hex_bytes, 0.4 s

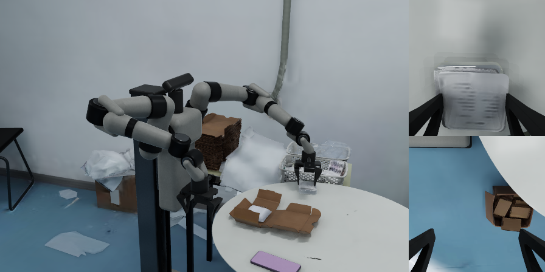R -17 740 1291, -2 100 4, 88 4 -47, 89. L 427 829 1701, -3 99 -16, -99 0 16, 63. Base. Camera 865, 0 34 94, 100 0 0

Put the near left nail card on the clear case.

8008008008008008000308137E37498088027F725A800800800
